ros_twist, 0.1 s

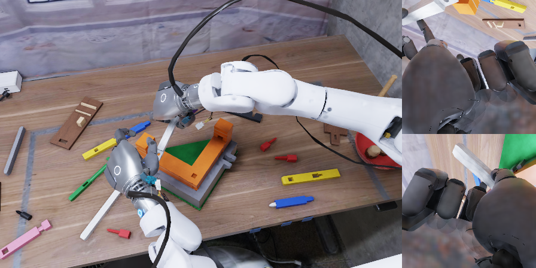R 549 52 205, 32 -14 -94, -61 -79 -9, 15, tips -29 -145 245, -28 -170 247, -8 -135 151, 11 -139 143, 32 -146 135. L 495 136 244, 80 -32 -51, 46 87 18, 26, tips -21 149 240, -21 183 240, 0 141 147, 18 145 139, 35 150 128. Camera 48 86 883, 55 -12 -83, -21 -98 0

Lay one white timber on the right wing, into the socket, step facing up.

right_twist: {linear: {x: -0.115, y: -0.073, z: -0.091}, angular: {x: 0.19, y: 0.32, z: -0.15}}
right_gripper: {position: 0.000}
right_thumb: {thumb_x: 0.000, thumb_y: 0.000, thumb_z: 0.000}
right_index: {index_x: 0.000, index_y: 0.000, index_z: 0.000}
right_middle: {middle_x: 0.000, middle_y: 0.000, middle_z: 0.000}
right_ring: {ring_x: 0.000, ring_y: 0.000, ring_z: 0.000}
right_little: {little_x: 0.000, little_y: 0.000, little_z: 0.000}
left_twist: {linear: {x: -0.028, y: -0.004, z: -0.009}, angular: {x: 0.39, y: -0.14, z: -0.02}}
left_gripper: {position: 0.025}
left_thumb: {thumb_x: 0.000, thumb_y: 0.000, thumb_z: 0.000}
left_index: {index_x: 0.000, index_y: 0.000, index_z: 0.000}
left_middle: {middle_x: 0.000, middle_y: 0.000, middle_z: 0.000}
left_ring: {ring_x: 0.000, ring_y: 0.000, ring_z: 0.000}
left_little: {little_x: 0.000, little_y: 0.000, little_z: 0.000}
